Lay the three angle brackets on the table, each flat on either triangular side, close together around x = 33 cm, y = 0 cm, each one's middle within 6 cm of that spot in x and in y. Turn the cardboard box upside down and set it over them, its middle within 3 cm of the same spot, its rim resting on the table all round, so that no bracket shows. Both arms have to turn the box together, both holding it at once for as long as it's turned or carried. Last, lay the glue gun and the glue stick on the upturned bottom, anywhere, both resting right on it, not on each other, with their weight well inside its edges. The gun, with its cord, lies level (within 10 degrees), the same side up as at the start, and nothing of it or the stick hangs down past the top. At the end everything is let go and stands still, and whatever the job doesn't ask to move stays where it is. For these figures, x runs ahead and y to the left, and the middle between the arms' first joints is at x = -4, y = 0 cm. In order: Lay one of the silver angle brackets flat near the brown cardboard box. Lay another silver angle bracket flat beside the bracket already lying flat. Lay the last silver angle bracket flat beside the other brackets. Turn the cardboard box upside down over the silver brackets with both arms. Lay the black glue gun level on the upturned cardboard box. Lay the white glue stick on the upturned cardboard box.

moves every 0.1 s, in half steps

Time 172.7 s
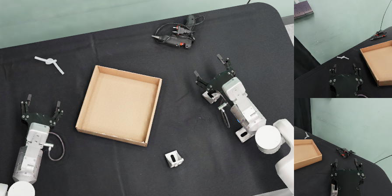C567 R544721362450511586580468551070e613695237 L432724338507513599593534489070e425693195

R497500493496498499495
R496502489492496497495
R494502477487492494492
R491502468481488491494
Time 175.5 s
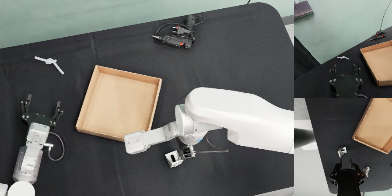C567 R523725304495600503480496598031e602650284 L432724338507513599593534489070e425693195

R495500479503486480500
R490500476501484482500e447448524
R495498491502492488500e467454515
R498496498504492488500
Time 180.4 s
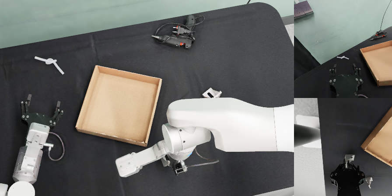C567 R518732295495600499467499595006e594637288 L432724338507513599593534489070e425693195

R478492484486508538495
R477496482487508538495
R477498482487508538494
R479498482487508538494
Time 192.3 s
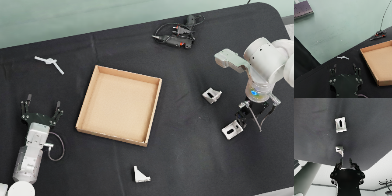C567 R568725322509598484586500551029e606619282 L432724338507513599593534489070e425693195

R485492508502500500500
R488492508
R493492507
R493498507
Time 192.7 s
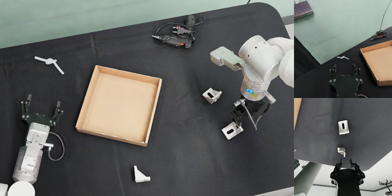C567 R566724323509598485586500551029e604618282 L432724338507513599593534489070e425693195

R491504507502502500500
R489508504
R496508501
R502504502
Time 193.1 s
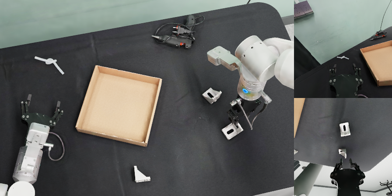C567 R564725323508599485586500550029e603619283 L432724338507513599593534489070e425693195

R504502503
hold
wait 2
R502510500
R502520498498500500500
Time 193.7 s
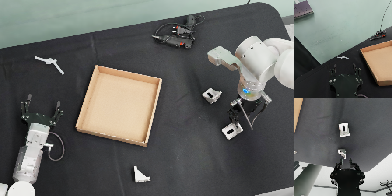C567 R564726324508599485586500550029e602620283 L432724338507513599593534489070e425693195

R501534496
R499538496496500497500
R499534496
R498520498
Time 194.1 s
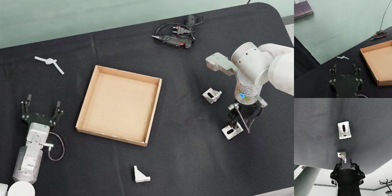C567 R565732323510598483586500550029e601624285 L432724338507513599593534489070e425693195

R500516498
R498516500
R500518498
R500516498
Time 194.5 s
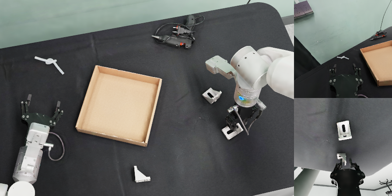C567 R565736323510598484586500550029e601626285 L432724338507513599593534489070e425693195

R498514498
R498508500
R498506500e506514499
R498508500e506516499
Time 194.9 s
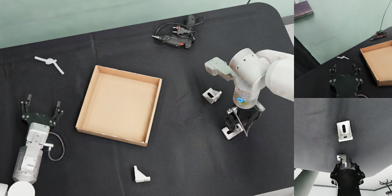C567 R565737323510598484586499550029e601627285 L432724338507513599593534489070e425693195

R500508498498500500471
R500502500500500500471
R498498502500500500482
R498498500500500502495
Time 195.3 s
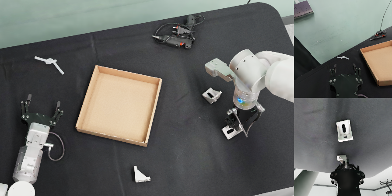C567 R565738322510598483586500550006e601629285 L432724338507513599593534489070e425693195

R498498500500500500495
R500500500500500500495
hold
hold
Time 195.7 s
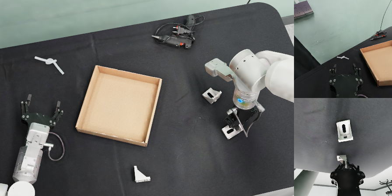C567 R565738322510598483586500550006e601629285 L432724338507513599593534489070e425693195

hold
hold
R498492500
R498488500502498500495
R492480499508494503495
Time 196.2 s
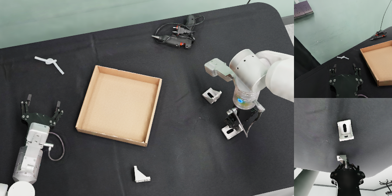C567 R565737322510598484586500551006e603628285 L432724338507513599593534489070e425693195

R484474497511492508495
R471472493516488513495
R463474492522484516495
R454480484523480518495
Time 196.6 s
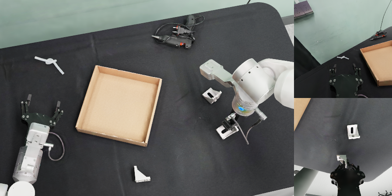C567 R560733321503600495582500558006e609625282 L432724338507513599593534489070e425693195

R450484482525480520495
R447490479525480522495
R447492479522480524495
R449494477522480524495e545528473
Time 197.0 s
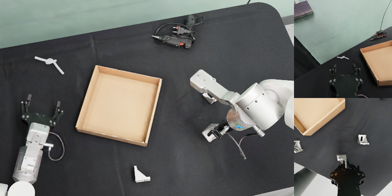C567 R549731318485598516571499571006e618626276 L432724338507513599593534489070e425693195

R451496476520480524495e543532473
R448500473518480525495
R449500475518480527495
R450500473518480527495
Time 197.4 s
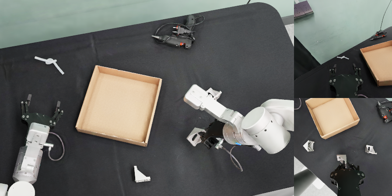C567 R537730315464589527559500581006e625631272 L432724338507513599593534489070e425693195

R454504474516480525495
R454506472514480527495
R456506474514480527495
R456508474512480526495
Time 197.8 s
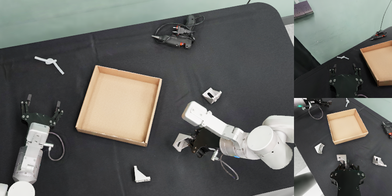C567 R527729311442576530546500589006e628636269 L432724338507513599593534489070e425693195

R454506474511480528495e508538491
R457508477511480528495e503542494
R455510478509482530495
R455512480509482530495
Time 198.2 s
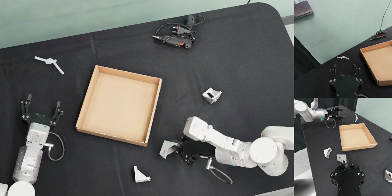C567 R517730307423558526532500595006e627643269 L432724338507513599593534489070e425693195

R453512478507480530495
R457518479506480527495
R462520484506484525495
R477518490504490515495
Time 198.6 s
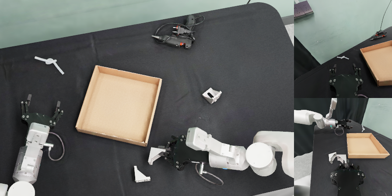C567 R509732303411541518520500598006e622650272 L432724338507513599593534489070e425693195

R485520491500492510495
R487516496502494511495
R489520494501496508495
R491516494501496506495
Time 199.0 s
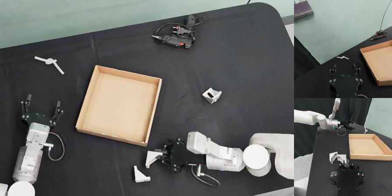C567 R507735302408535515516500599006e619654274 L432724338507513599593534489070e425693195

R492514497
R494514499
R496512499
R496508499500498502495
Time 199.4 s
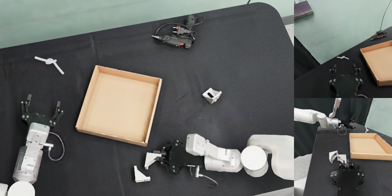C567 R506738302407534514515500599006e617657274 L432724338507513599593534489070e425693195

R496506499
R498504502e501512496
R498502500500500502517e503508494
R500502500500502500517
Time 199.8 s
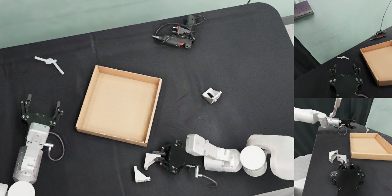C567 R506739302407534514514500599013e617658274 L432724338507513599593534489070e425693195

R500500500500500500513
hold
hold
hold
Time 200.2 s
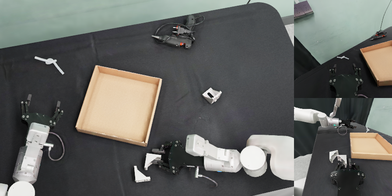C567 R506739302407534513514500599021e617658273 L432724338507513599593534489070e425693195

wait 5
R504498499
R510496500
R525486496
R536478494
R545470499501498496500
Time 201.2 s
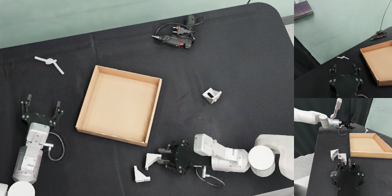C567 R510737301407534513514500599021e620656272 L432724338507513599593534489070e425693195

R548464502499496492500
R544464515500492486500
R537466522499490482500
R531474534500486476500
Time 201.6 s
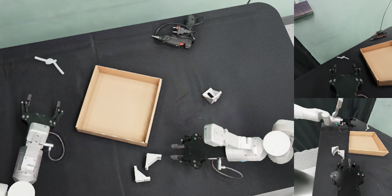C567 R520731303411545505506501600021e627646269 L432724338507513599593534489070e425693195

R528484537501482470500
R525490543503482468500
R523490542503482470500
R526492541505480468505
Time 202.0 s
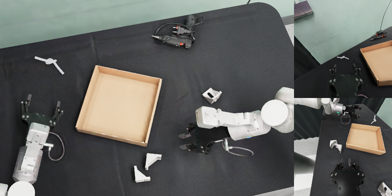C567 R526729310424564494493501600022e624639272 L432724338507513599593534489070e425693195

R525492543505480468505e474478522
R523492542507480469505e470480523
R521490544507482471500
R521490542509482471500
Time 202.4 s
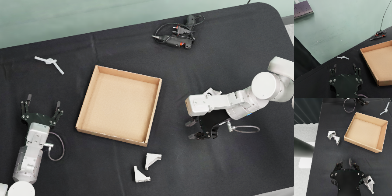C567 R531728317442580487478500598027e617634278 L432724338507513599593534489070e425693195

R526494541509482469500
R526494539510480467500
R526492541511480469500
R526492541513480470500
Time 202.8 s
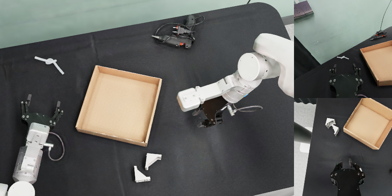C567 R537727325463592486464500593027e608629282 L432724338507513599593534489070e425693195

R528496539513482470500
R524494538515482472500e463488514
R526494539515480472500e465492512
R522492538515480472500
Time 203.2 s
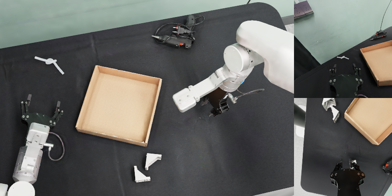C567 R543727332483598491453500588027e602626285 L432724338507513599593534489070e425693195

R520492538517480472500
R512496522511488486500
R513498518508492487500
R518498523511490484500
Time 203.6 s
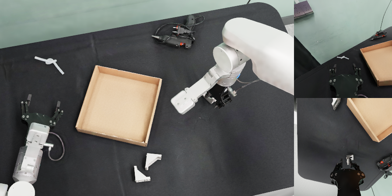C567 R547726338499600499443500582027e596624286 L432724338507513599593534489070e425693195

R514496523511488484500e489500502
R508498513508492491500e500506502
R503500509505496495500
R509500510505496493500
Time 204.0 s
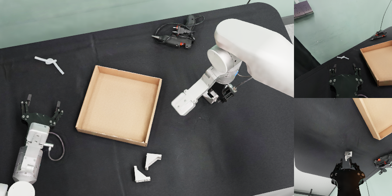C567 R549725341505600504439500579027e594624287 L432724338507513599593534489070e425693195

R509500510506494491500
R508498512508494491500
R505500507505496495500
R503500507503496496500
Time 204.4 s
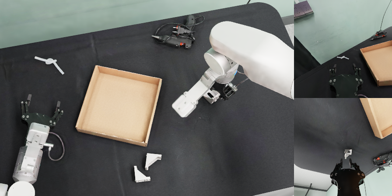C567 R550725343511599509436500577027e593623287 L432724338507513599593534489070e425693195

R505500509505494495500
R503500507505496495500e504508501
R502500500e506508501
R497502495
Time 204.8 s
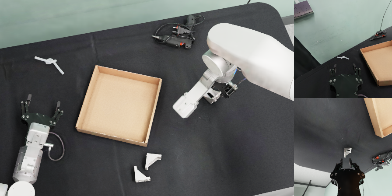C567 R551724345513598512434500575027e593623287 L432724338507513599593534489070e425693195

R499502496
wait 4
R498512498500502498500
R496522497503502496500
R496536497505502495500
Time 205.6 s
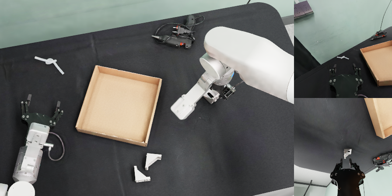C567 R550727344515598513435499576027e592625287 L432724338507513599593534489070e425693195

R501540496505502493500
R501538494503500492500
R501524496
R502520498e502522502
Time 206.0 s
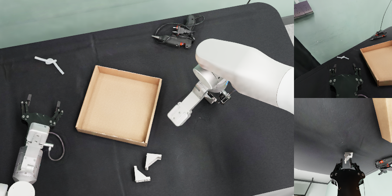C567 R550733344518597515436500576027e589628288 L432724338507513599593534489070e425693195

R504518503e504524501
R502520500500502500500
R504518503
R502516502
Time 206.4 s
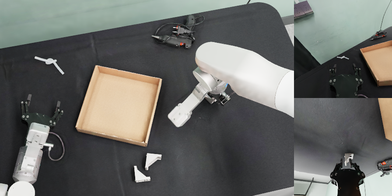C567 R551736344518597515436500577027e590631289 L432724338507513599593534489070e425693195

R500510500
R502510500
R502512502
R502508500500500498472
